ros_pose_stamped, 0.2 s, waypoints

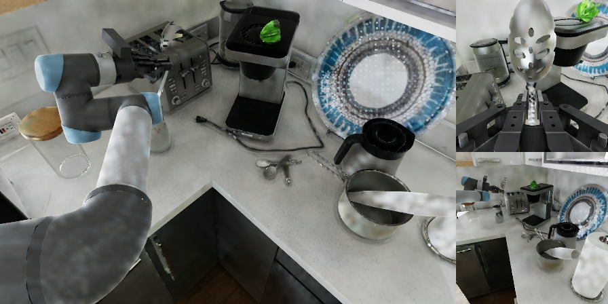R 506 626 301, 94 -5 -34, -9 -99 -9, 10. Camera 141 6 760, 45 46 -77, 71 -70 0
pose: {position: {x: 0.5058, y: 0.6256, z: 0.3005}, orientation: {x: -0.816, y: 0.061, z: -0.574, w: 0.011}}
gripper: {position: 0.0099}

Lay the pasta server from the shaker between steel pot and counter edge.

pose: {position: {x: 0.4840, y: 0.5822, z: 0.3694}, orientation: {x: -0.774, y: 0.150, z: -0.613, w: 0.052}}
gripper: {position: 0.0000}
